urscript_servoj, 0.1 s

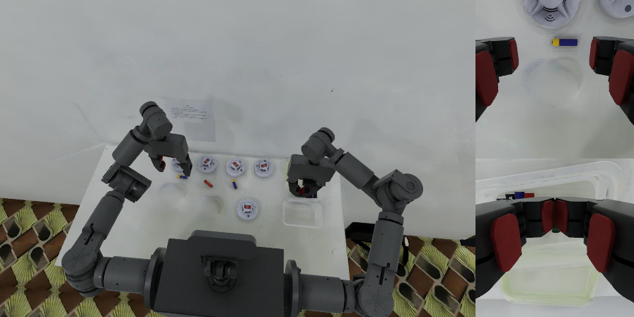R joints 11 75 1 -67 -82 -98 55, 482 -298 22, -1 0 -100, 6 100 0, 10. L joints -162 -91 130 -73 -46 125 -45, 514 295 90, 7 -1 -100, -14 -99 0, 106. Camera -135 -40 1271, 53 4 -85, 9 -100 1
servoj([0.1948, 1.3055, 0.0225, -1.1658, -1.4246, -1.7174, 0.9606]) # right
rq_move(230) # right
servoj([-2.8281, -1.5963, 2.2681, -1.2801, -0.8042, 2.1893, -0.7827]) # left
rq_move(0) # left

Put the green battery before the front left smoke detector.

servoj([0.1899, 1.3057, 0.0195, -1.1671, -1.4274, -1.7119, 0.9610]) # right
rq_move(185) # right
